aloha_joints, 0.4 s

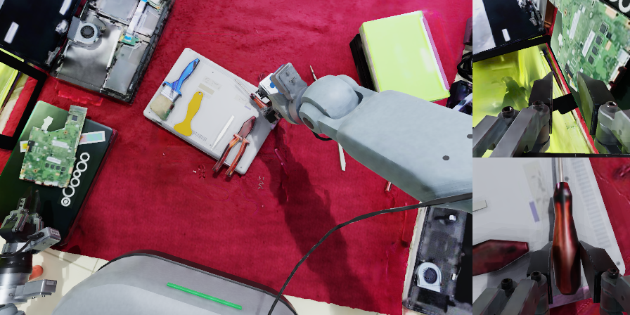R joints 1 71 -88 61 74 -23 -6, 504 -13 57, 18 33 -92, 87 -49 0, 24. L joints 108 -40 11 -82 4 19 -72, 113 479 121, 84 39 -37, -34 -15 -93, 21. Camera 271 2 758, 11 3 -99, 28 -96 0
[1.892, -0.699, 0.196, -1.426, 0.065, 0.330, -1.250, 0.20, 0.016, 1.247, -1.536, 1.073, 1.283, -0.404, -0.112, 0.23]

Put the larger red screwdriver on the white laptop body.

[1.892, -0.699, 0.196, -1.426, 0.065, 0.330, -1.250, 0.21, 0.004, 1.257, -1.541, 1.053, 1.278, -0.395, -0.118, 0.00]
